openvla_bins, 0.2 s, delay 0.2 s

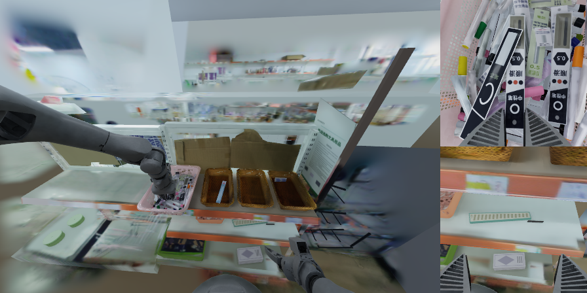R 275 471 584, 0 32 95, 100 -3 1, 119. L -280 284 700, -11 71 70, 99 0 16, 25. Base. Camera 676, -1 -85 -52

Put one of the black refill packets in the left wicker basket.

128 128 128 128 128 128 252 128 127 122 124 128 128 41 128 128 128
